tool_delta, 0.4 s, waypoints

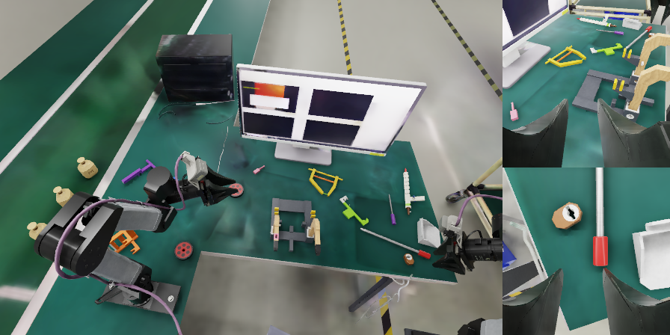R 550 823 292, -63 73 26, 47 9 88, 39. L -54 675 451, 97 -7 24, 24 1 -97, 29. Camera 869, 0 79 61, 100 0 0

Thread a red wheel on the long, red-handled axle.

R508512494495500493499 L500500500500500500499
